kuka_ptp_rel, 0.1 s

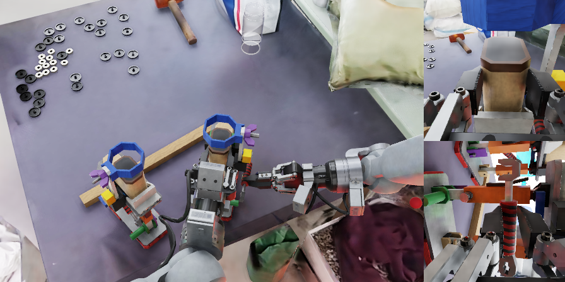R joints 24 42 -129 71 -23 24 68, 498 -220 145, 44 88 -19, 15 14 98, 18. L joints 13 -68 57 -104 -54 4 -48, 537 -162 261, 82 -55 -17, -55 -83 0, 42. Camera 107 52 1030, 50 -23 -84, -42 -91 0

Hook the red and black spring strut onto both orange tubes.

R: PTP_REL {A1 -0.68, A2 0.54, A3 0.31, A4 -1.19, A5 -0.17, A6 0.18, A7 0.59}
R: GRIP(2.4)
L: GRIP(28.5)
